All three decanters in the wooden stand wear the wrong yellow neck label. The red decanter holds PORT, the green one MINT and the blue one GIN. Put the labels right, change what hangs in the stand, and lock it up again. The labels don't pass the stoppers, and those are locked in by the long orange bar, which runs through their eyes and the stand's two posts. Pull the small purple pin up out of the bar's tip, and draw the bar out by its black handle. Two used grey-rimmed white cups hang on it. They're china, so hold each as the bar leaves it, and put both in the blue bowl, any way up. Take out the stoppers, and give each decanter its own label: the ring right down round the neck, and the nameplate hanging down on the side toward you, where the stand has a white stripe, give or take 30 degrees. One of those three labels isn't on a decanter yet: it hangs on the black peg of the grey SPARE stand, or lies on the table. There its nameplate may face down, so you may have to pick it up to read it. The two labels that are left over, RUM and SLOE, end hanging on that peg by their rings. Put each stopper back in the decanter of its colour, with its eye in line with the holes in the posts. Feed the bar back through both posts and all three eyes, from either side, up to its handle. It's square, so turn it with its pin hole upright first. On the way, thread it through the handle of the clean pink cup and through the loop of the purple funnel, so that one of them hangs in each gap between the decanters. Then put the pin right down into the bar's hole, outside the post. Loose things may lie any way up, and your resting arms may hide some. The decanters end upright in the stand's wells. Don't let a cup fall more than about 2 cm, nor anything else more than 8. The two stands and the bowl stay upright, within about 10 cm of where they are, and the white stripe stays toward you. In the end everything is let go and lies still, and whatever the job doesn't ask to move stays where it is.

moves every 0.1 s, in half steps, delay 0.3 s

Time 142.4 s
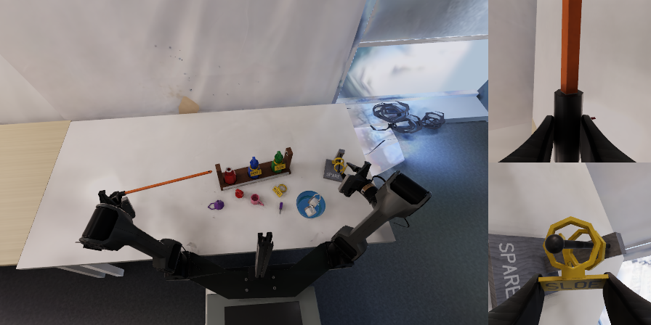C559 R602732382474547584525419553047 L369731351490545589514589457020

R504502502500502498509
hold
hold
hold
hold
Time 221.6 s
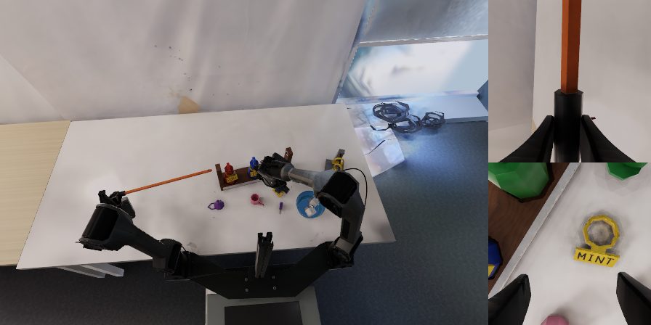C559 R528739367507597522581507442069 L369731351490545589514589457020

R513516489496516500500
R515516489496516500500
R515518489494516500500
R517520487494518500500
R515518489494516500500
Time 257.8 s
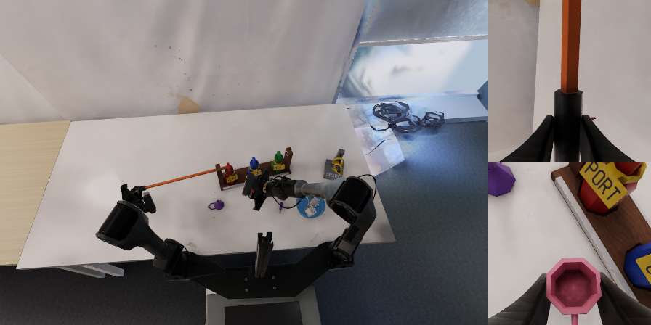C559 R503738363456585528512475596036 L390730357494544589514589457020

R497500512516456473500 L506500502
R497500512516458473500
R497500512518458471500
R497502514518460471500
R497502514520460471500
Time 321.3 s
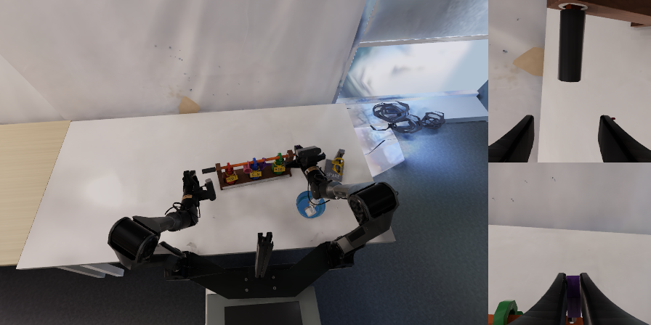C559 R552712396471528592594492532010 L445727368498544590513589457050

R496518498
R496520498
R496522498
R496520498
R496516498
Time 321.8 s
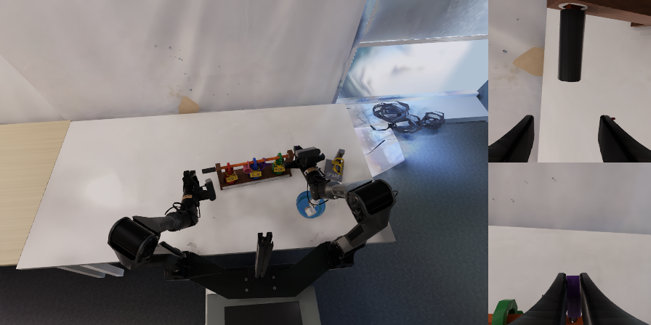C559 R552714396471527592594492532010 L445727368498544590513589457050

R496514498
R496510498
R496506498
R496504498
R496502498
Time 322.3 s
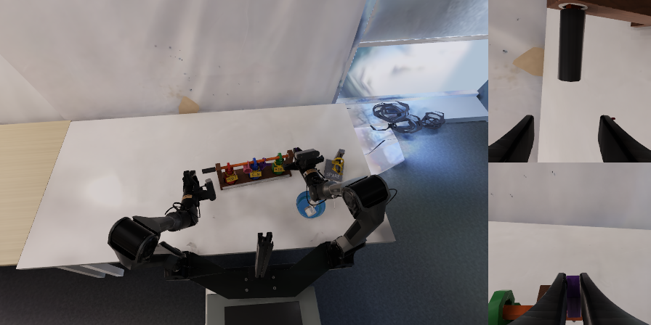C559 R552717396471528592594492532010 L445727368498544590513589457050

R496502498
R496502498
hold
R498502500500500502517
R498502500500500502517
R498500500500500500513
hold
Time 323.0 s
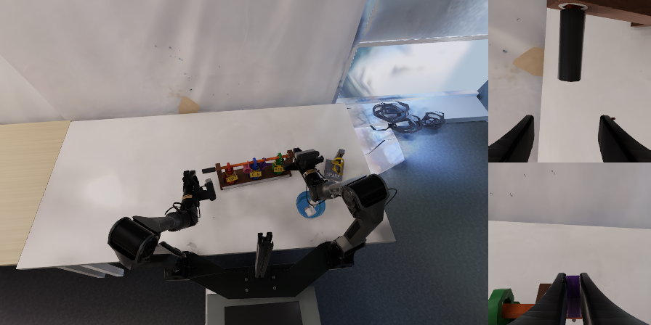C559 R552718396471528592594493532012 L445727368498544590513589457050

hold
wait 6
R505496488
R508494477
R509492467
R511492465
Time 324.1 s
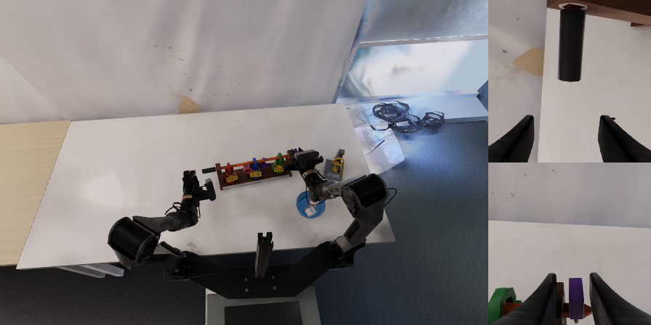C559 R552718396471528591594493532026 L445727368498544590513589457050

R517486461
R521482459
R535472457
R546466455
R549464462
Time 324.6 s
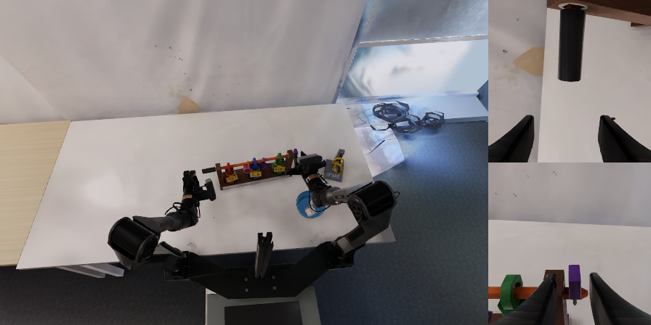C559 R554716389471528592594493532026 L445727368498544590513589457050

R543468467
R526484480
R511496489
R502502494
hold
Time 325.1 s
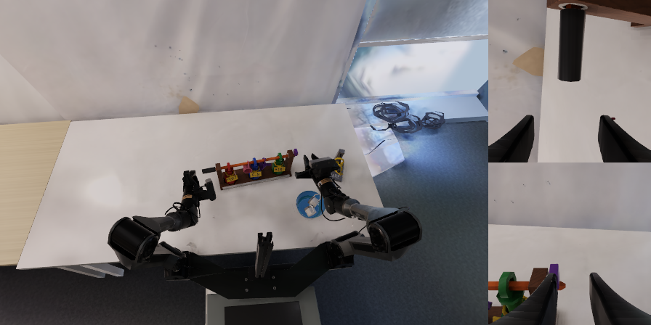C559 R562708382471527592595493532026 L445727368498544590513589457050

hold
hold
hold
hold
hold
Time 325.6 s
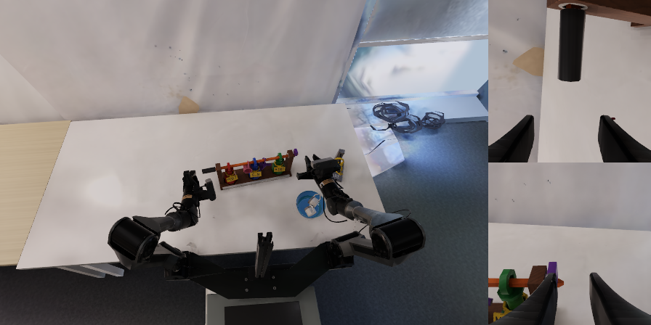C559 R563708381471527592594493532026 L445727368498544590513589457050

hold
hold
hold
hold
hold
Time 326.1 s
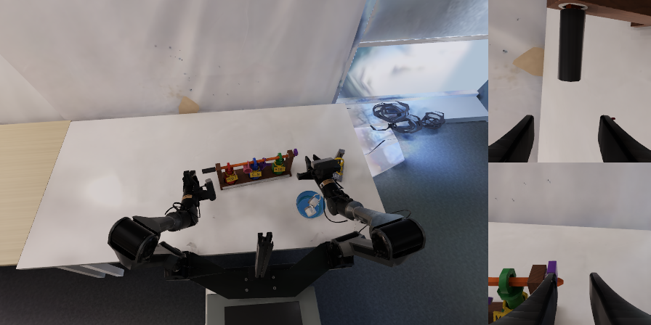C559 R563708380471528591594493532026 L445727368498544590513589457050

hold
hold
hold
hold
hold
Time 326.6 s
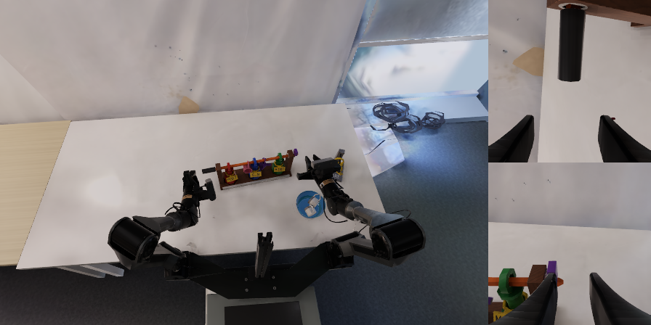C559 R563708380471528591594493532026 L445727368498544590513589457050

done
